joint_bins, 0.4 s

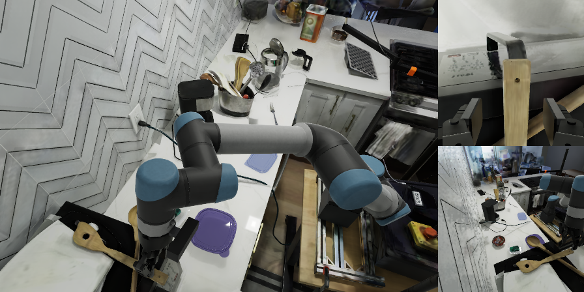R joints -142 -47 27 -82 -79 -139, 524 642 403, 4 27 -96, 3 96 27, 46. Camera 314 770 1093, 23 -59 -78, -93 -37 1

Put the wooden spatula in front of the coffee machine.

128 128 127 128 128 128 137
